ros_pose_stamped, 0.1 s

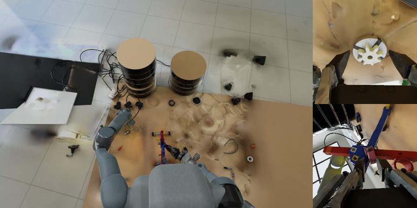R 301 -28 174, 63 70 -34, -48 0 -88, 24. L 556 327 12, 15 22 -96, -84 55 0, 77. Camera 66 52 1517, 40 -2 -92, -5 -100 0
right_pose: {position: {x: 0.3006, y: -0.0277, z: 0.1741}, orientation: {x: -0.698, y: 0.429, z: -0.105, w: 0.564}}
right_gripper: {position: 0.0237}
left_pose: {position: {x: 0.5563, y: 0.3269, z: 0.0117}, orientation: {x: -0.472, y: 0.871, z: 0.063, w: 0.119}}
left_gripper: {position: 0.0765}

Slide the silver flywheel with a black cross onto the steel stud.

right_pose: {position: {x: 0.3007, y: -0.0280, z: 0.1740}, orientation: {x: -0.698, y: 0.429, z: -0.105, w: 0.564}}
right_gripper: {position: 0.0240}
left_pose: {position: {x: 0.5573, y: 0.3272, z: 0.0113}, orientation: {x: -0.473, y: 0.871, z: 0.061, w: 0.119}}
left_gripper: {position: 0.0764}
